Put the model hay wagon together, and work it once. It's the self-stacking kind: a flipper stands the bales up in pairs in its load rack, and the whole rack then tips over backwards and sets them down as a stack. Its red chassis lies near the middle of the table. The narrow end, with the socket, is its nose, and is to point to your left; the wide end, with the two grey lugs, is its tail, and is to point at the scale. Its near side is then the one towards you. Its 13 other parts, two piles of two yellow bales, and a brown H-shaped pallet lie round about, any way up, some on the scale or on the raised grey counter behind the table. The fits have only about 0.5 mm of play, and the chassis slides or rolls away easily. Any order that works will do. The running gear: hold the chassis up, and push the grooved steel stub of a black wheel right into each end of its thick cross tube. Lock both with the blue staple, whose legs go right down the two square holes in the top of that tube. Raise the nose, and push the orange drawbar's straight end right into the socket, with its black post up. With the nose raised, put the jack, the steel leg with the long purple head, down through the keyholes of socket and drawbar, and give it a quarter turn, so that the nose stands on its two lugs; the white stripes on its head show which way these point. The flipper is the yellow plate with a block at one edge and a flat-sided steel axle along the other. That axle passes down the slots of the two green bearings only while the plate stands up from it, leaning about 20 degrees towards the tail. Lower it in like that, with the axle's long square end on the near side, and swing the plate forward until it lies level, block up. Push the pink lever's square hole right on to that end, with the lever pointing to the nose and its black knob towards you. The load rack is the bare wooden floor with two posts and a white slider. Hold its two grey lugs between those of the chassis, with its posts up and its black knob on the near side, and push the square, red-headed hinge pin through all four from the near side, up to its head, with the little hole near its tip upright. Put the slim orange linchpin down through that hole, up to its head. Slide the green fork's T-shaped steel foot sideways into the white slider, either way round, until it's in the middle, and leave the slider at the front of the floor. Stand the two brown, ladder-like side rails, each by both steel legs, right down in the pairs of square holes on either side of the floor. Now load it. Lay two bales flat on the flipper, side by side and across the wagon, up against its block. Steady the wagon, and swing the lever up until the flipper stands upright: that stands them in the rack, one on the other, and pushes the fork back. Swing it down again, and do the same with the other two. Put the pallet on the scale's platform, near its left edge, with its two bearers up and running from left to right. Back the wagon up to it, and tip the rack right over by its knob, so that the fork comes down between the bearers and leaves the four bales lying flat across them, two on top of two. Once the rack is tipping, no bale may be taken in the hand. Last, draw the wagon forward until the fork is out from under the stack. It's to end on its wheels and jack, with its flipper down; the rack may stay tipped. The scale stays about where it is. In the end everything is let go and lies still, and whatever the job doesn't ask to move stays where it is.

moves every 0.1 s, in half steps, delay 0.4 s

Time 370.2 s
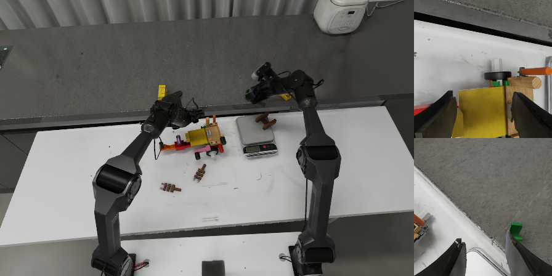C558 R538688423443571542564506577035 L480699395523587544594469512050

R514504535510512494500
R512506535510512494500
R510504535510512494500
R509496530512510495500
R507492526512508495500
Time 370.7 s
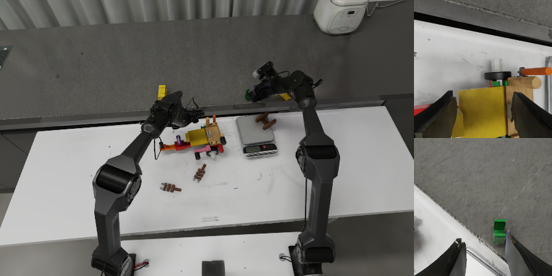C558 R540690426447572545568506573035 L480699395523587544594469512050

R507488524512508495500
R507488522510508494500
R507488522510506494500
R507488520510506494500
R505490516510506494500
